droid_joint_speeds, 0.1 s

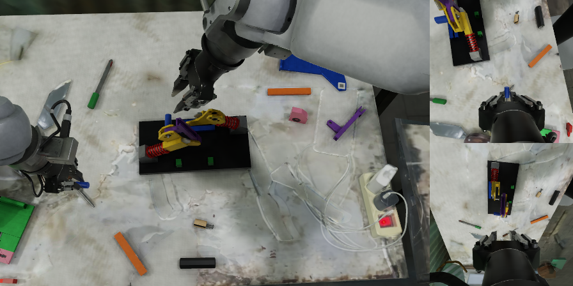R joints 61 66 -100 89 -103 20 47, 484 46 253, -3 47 -88, -99 -11 -2, 32. L joints 125 31 -69 -107 -31 20 50, 387 262 74, -2 -16 -99, -99 16 0, 12. Camera 119 -7 996, 35 -2 -94, -5 -100 0

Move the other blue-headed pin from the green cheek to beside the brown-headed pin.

[0.00, 0.00, 0.00, 0.00, 0.00, 0.00, 0.00, 0.64, 0.42, 0.37, -0.31, -0.14, -0.11, 0.32, -0.39, 1.00]
